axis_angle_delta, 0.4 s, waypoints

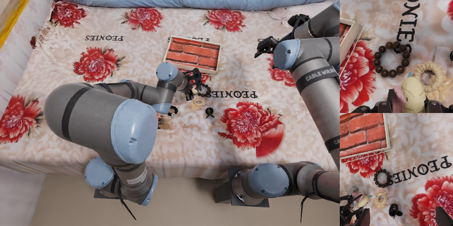R 435 -306 338, 24 30 -92, -27 -89 -36, 88. L 442 -41 97, 31 -40 -86, -94 -24 -23, 36. Camera -124 43 932, 46 2 -89, 5 -100 0

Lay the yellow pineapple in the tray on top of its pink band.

right position: 7.9 7.3 -11.0; rotation: 0.74 0.54 -0.40 40.3
left position: 5.6 -5.9 3.4; rotation: -0.72 0.50 0.48 40.6; gripper: 0.5
